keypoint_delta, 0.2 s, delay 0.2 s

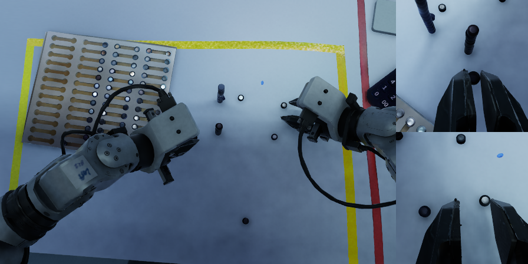R 140 662 161, -65 68 34, 48 2 88, 24. L -27 624 110, 63 71 30, 45 -3 -89, 9. Camera 689, -3 98 19, 100 3 0

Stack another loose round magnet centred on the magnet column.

R509500507500501496504500504 L511493507500496510508495494
